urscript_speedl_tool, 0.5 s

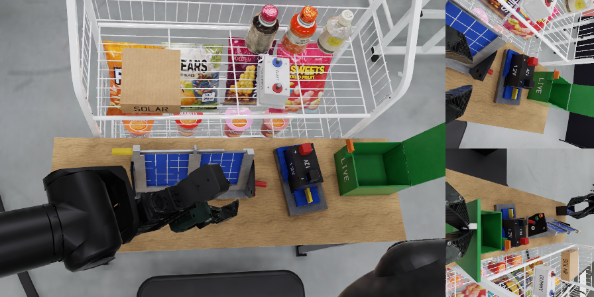R 626 725 258, -81 58 -6, -6 1 100, 8. L 128 776 169, 68 67 30, 41 -1 -91, 32. Camera 854, 13 94 32, 99 -14 0

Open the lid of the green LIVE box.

speedl(in_tool([-0.008, 0.000, -0.006, 0.00, 0.03, 0.01]), a=5) # right
rq_move(243) # right
speedl(in_tool([0.000, 0.000, 0.000, 0.00, 0.00, 0.00]), a=5) # left
rq_move(163) # left
